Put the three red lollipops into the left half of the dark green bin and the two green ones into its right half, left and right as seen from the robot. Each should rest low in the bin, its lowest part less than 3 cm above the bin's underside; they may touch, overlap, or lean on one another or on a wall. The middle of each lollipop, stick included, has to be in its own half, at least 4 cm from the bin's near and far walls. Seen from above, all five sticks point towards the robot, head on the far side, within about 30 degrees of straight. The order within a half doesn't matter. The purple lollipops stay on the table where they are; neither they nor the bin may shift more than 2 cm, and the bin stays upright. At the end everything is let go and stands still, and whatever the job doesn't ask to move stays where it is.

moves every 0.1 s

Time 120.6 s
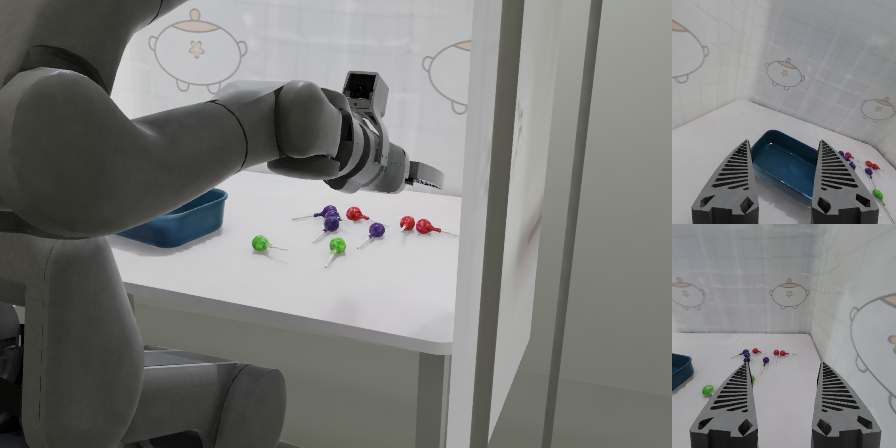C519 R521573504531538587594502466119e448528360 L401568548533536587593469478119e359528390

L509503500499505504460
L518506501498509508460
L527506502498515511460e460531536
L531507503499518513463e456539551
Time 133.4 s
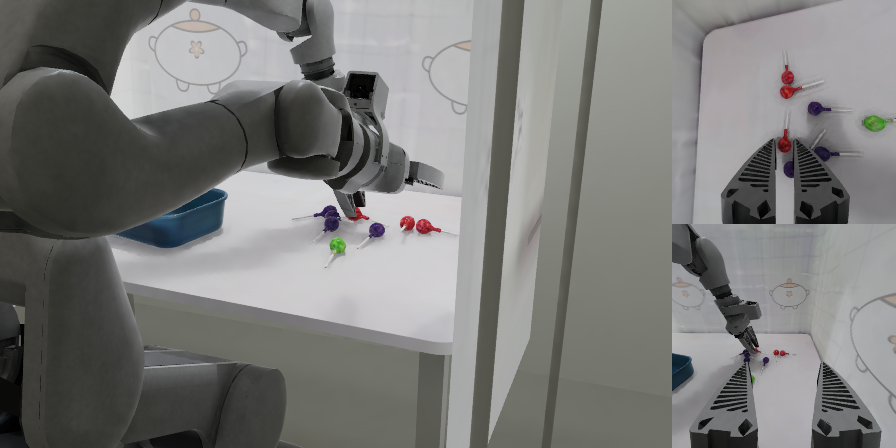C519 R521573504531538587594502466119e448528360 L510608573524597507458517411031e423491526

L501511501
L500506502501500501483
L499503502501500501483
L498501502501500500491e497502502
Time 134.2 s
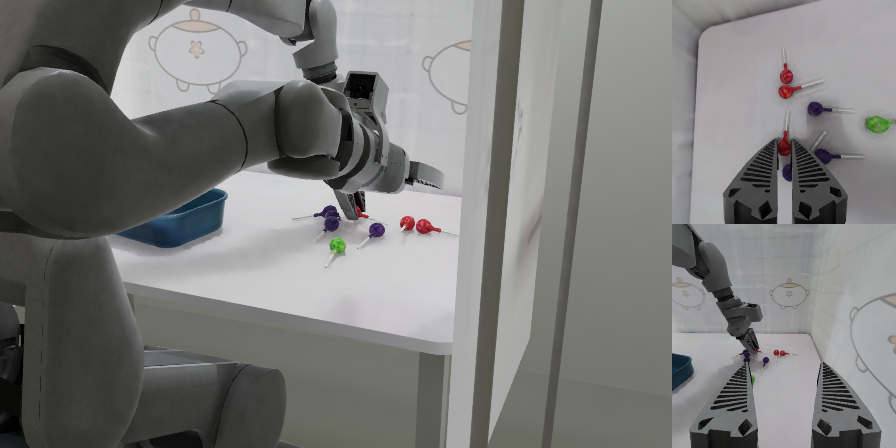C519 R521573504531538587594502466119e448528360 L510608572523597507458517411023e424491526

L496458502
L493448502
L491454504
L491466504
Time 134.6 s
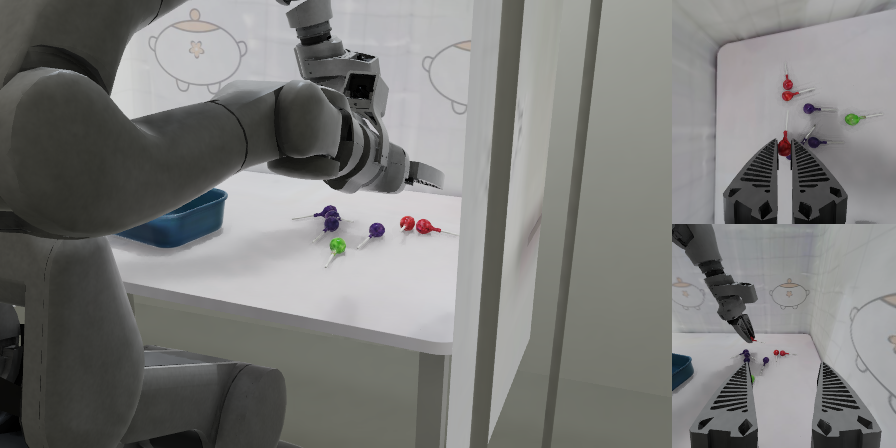C519 R521573504531538587594502466119e448528360 L507592572523597507458517411023e418482530

L494482502
L498492502
L500497500
L501497500
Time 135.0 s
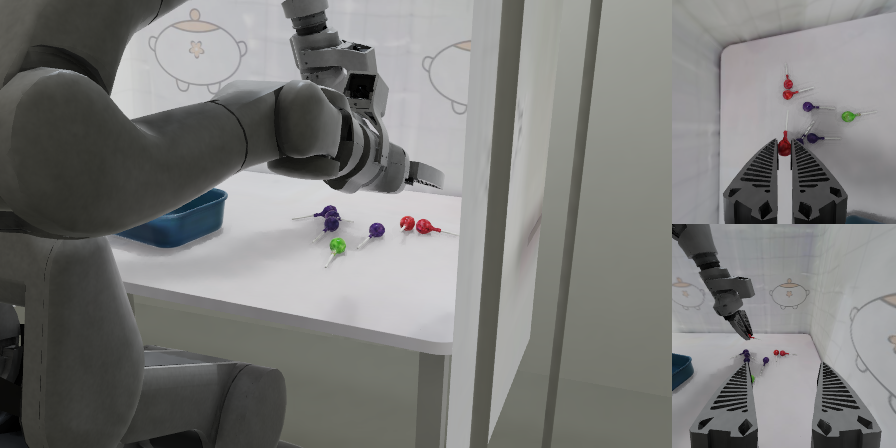C519 R521573504531538587594502466119e448528360 L506590573523597508458517411023e415480531

L501497500
L501497500
L501498500
hold
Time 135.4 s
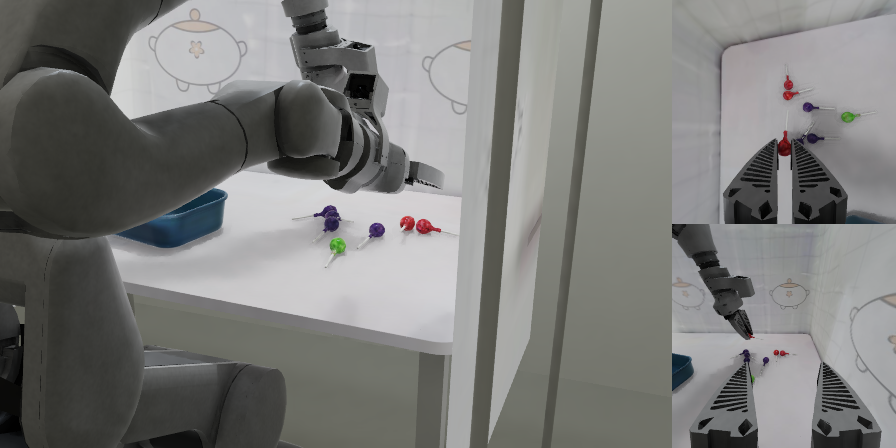C519 R521573504531538587594502466119e448528360 L506589573523597508458517411023e414479532

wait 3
L484498500502508502490
L468497500504516504490
L451496504505524506490
L443494505505529507490
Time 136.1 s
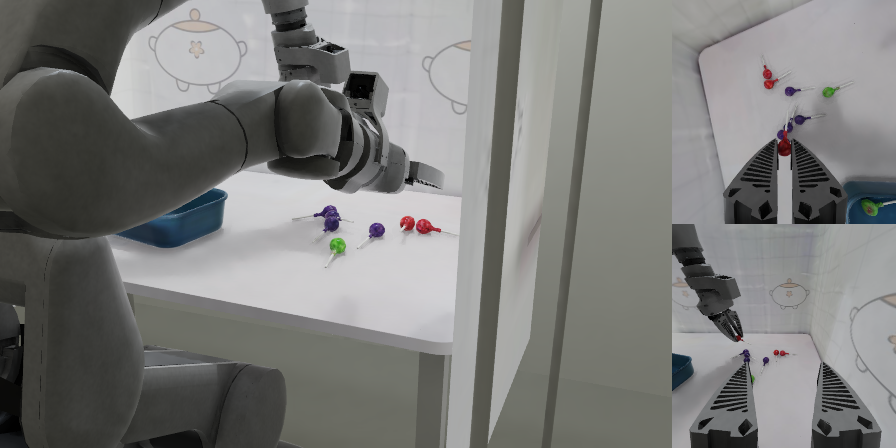C519 R521573504531538587594502466119e448528360 L492589571518598506435517426023e403475535

L439493505505531506490
L439493504504531506490
L438495503501531506490
L440496503500531506490
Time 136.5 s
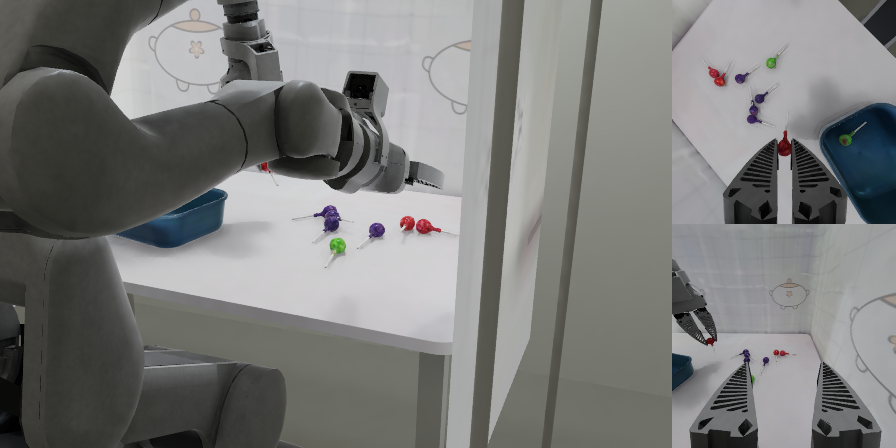C519 R521573504531538587594502466119e448528360 L471587571513599503411513457023e387469538

L439498503498531506490
L438499501497531506490e477491498
L437503502497530505490e481493498
L439503502497530503490
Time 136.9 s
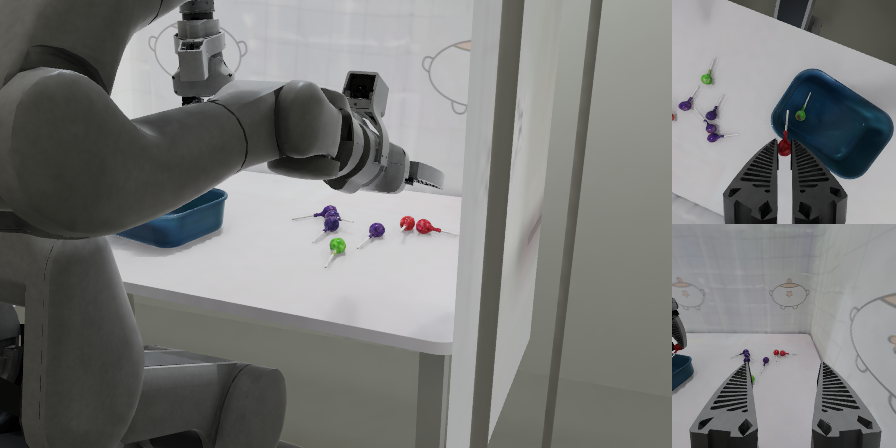C519 R521573504531538587594502466119e448528360 L443588570504600495400504505023e377467538

L440516500496524502490
L443527498496517502490
L452534495497511502490e487512502
L462535494498508502490e491513502
